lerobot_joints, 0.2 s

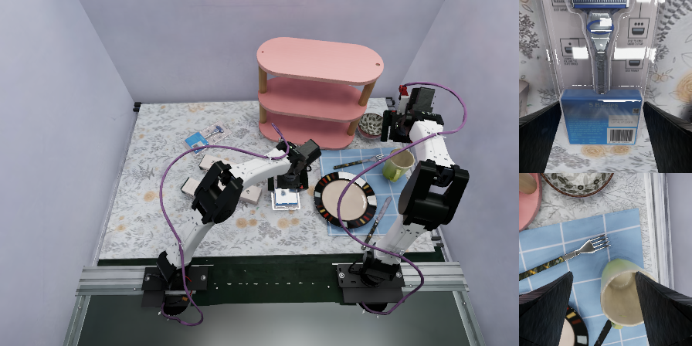R joints -16 103 86 -36 -2 -8, 429 -432 156, 59 -15 -79, -16 -98 7, 66. L joints -53 133 112 -59 -16 -52, 301 -58 36, 31 4 -95, 3 -100 -3, 85. Camera -184 27 957, 51 1 -86, -1 -100 -2
{"right_j1.pos": -16.5, "right_j2.pos": 102.7, "right_j3.pos": 85.5, "right_j4.pos": -35.8, "right_j5.pos": -1.7, "right_j6.pos": -8.3, "right_grip.pos": 72, "left_j1.pos": -52.7, "left_j2.pos": 133.1, "left_j3.pos": 111.9, "left_j4.pos": -59.4, "left_j5.pos": -15.6, "left_j6.pos": -52.4, "left_grip.pos": 93}

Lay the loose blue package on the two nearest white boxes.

{"right_j1.pos": -18.9, "right_j2.pos": 119.4, "right_j3.pos": 103.7, "right_j4.pos": -33.8, "right_j5.pos": -4.3, "right_j6.pos": 2.2, "right_grip.pos": 56, "left_j1.pos": -52.3, "left_j2.pos": 130.7, "left_j3.pos": 121.7, "left_j4.pos": -69.6, "left_j5.pos": -15.5, "left_j6.pos": -51.2, "left_grip.pos": 60}
